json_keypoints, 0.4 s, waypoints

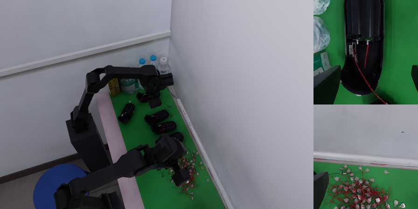R 356 -225 278, 77 1 -64, 2 -100 1, 86. L 392 225 94, 4 32 -95, 0 -95 -32, 64. Camera 122 -499 1166, 22 50 -83, 92 -39 1
{"right": {"points": [263.4, -226.6, 354.8, 354.4, -172.3, 277.4, 356.8, -278.3, 278.5]}, "left": {"points": [386.5, 186.6, 208.1, 391.6, 185.0, 81.0, 391.5, 265.0, 108.0]}}

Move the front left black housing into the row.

{"right": {"points": [263.3, -226.6, 354.6, 354.4, -172.3, 277.5, 356.8, -278.2, 278.4]}, "left": {"points": [331.4, 194.5, 218.7, 349.5, 177.9, 93.7, 318.4, 255.6, 107.8]}}
